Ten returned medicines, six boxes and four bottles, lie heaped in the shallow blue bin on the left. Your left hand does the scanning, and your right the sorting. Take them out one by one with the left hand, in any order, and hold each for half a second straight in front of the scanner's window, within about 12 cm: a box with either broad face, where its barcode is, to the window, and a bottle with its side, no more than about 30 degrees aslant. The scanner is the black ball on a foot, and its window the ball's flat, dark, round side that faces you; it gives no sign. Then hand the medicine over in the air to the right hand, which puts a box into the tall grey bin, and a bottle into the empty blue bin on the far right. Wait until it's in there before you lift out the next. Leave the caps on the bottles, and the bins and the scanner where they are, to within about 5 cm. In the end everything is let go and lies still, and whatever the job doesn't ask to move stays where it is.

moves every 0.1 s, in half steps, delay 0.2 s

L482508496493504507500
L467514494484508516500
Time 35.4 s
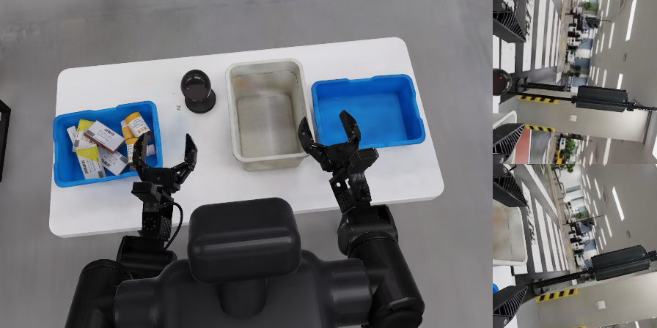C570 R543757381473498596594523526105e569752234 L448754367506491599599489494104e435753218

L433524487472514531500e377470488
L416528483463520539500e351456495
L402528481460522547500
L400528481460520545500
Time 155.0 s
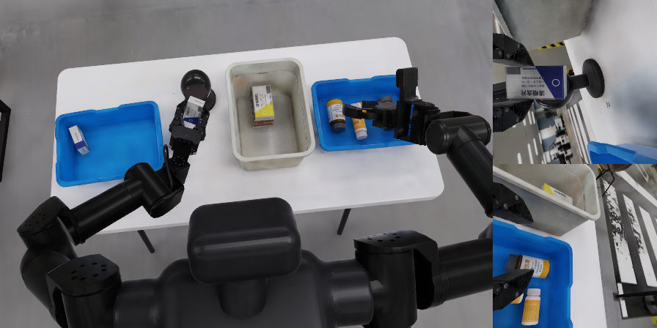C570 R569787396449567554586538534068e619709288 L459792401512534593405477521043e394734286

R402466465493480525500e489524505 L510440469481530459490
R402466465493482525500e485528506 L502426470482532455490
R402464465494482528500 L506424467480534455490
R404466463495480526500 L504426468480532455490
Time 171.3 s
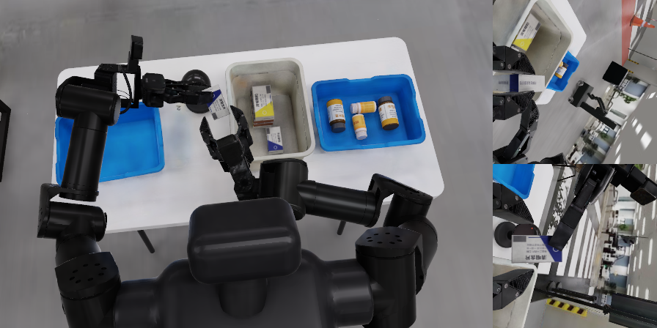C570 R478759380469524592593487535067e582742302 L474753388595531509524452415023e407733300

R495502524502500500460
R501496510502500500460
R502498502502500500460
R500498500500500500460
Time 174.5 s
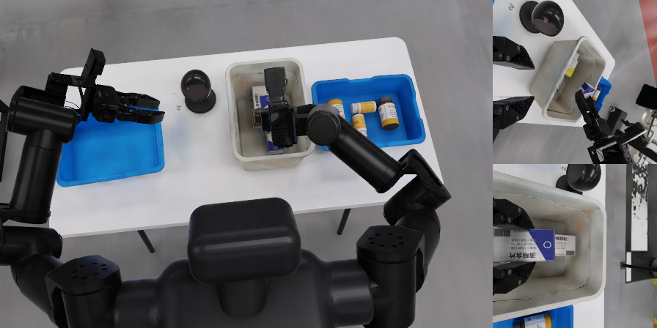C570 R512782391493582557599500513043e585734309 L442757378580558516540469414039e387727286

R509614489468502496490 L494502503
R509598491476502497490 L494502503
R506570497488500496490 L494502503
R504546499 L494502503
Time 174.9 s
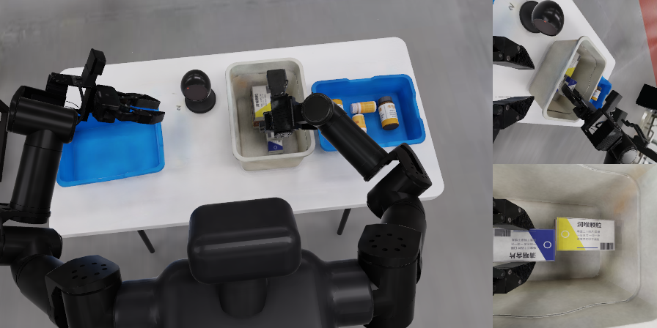C570 R517809389496596529599501510043e575733315 L442757378580558516540469414039e387727286

R500534500 L494502503
R500534498 L496502503
R500522498498502500515
R501510496498502500515
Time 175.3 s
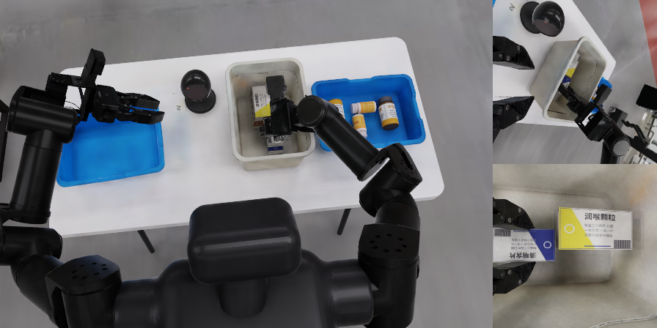C570 R517818389497596526599500510043e572733317 L442757378580558516540469414039e387727286

R500502500500500500514
R500500500500500500506
hold
hold
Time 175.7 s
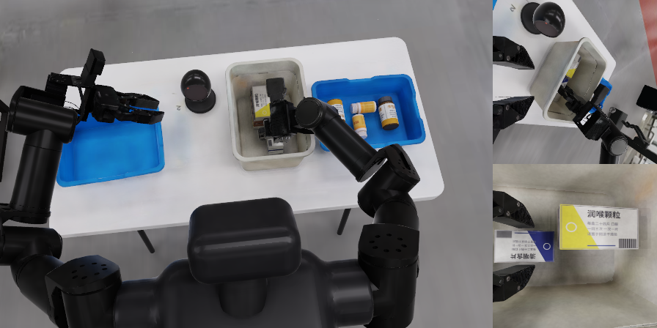C570 R517820388498597526600500510056e571734317 L441757378580558516540469414039e387727286

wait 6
R500482500
R500462500
R499424506508500501500
R498396512516500502500
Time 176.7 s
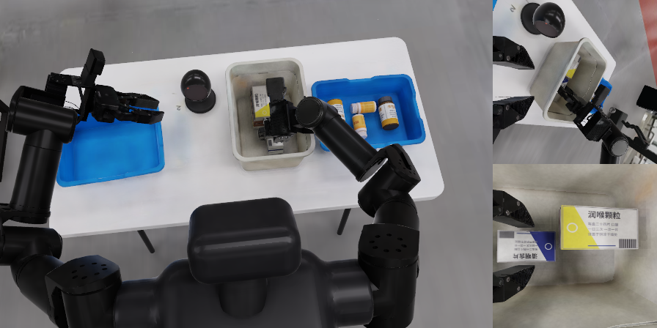C570 R517818388498597525600500510057e572734316 L441757378580558516540469414039e387727286

R492380515529500506500
R490376517538498505500
R488380513540498505500
R488382513538498505500
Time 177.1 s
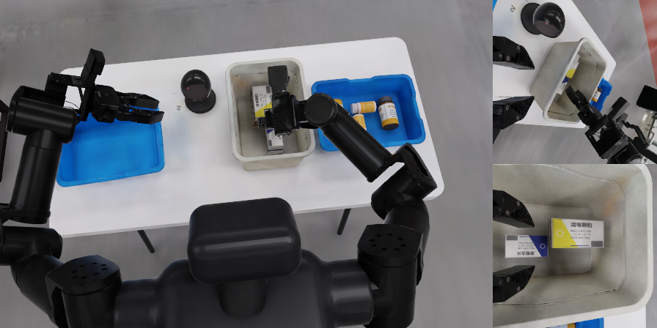C570 R517797390497592539600499509057e579733314 L441757378580558516540469414039e387727286

R493412507528500504500
R493438505520500503500
R498472502510500501500
R500490500
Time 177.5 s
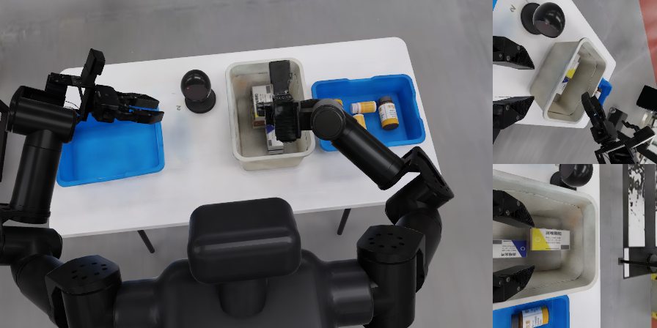C570 R515777393494581559600500510057e586733310 L441757378580558516540469414039e387727286

hold
hold
hold
hold
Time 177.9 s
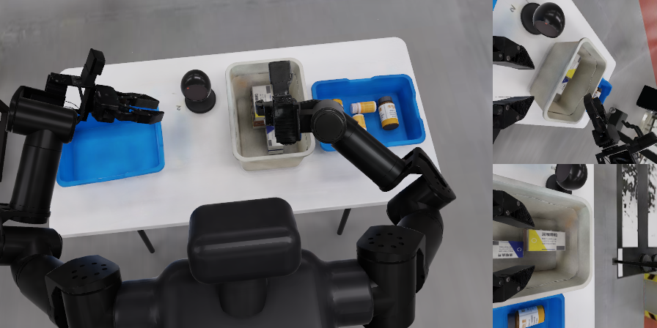C570 R515774393494579561599500510057e586733309 L441757378580558516540469414039e387727286

hold
hold
hold
hold
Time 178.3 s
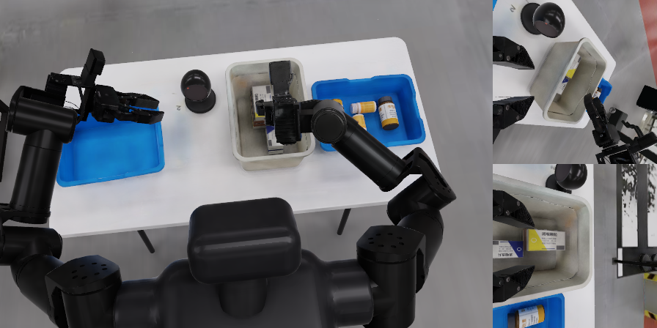C570 R515774393494579561600500510057e586733309 L441757378580558516540469414039e387727286

hold
hold
hold
hold
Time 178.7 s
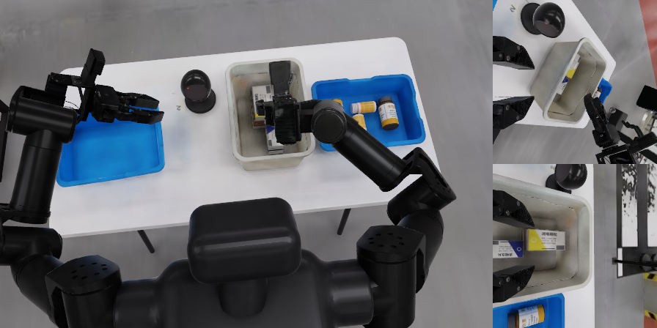C570 R515774393494579561600500510057e587733309 L441757378580558516540469414039e387727286

hold
hold
hold
hold
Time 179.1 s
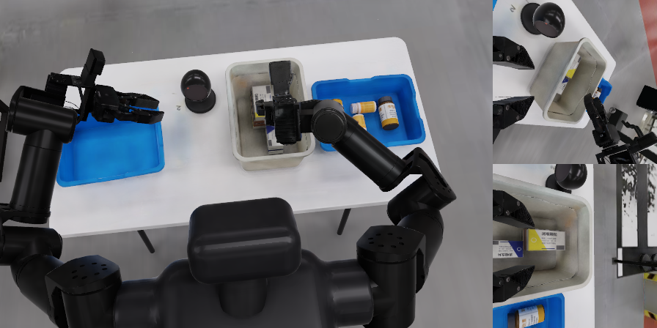C570 R515774393494579561600500510057e587733309 L441757378580558516540469414039e387727286

done
